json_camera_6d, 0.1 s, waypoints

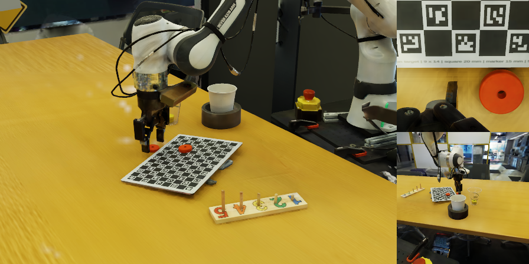R -123 36 1412, 1 92 40, -45 36 -81, 68. Camera 614, 0 -92 -40
{"arm": {"position": [-0.123, 0.036, 1.412], "rotation": [0.892, 0.178, -0.417, -0.453, 0.361, -0.815], "gripper": 0.068}}

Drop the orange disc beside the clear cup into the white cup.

{"arm": {"position": [-0.126, 0.038, 1.413], "rotation": [0.892, 0.175, -0.417, -0.452, 0.357, -0.817], "gripper": 0.068}}
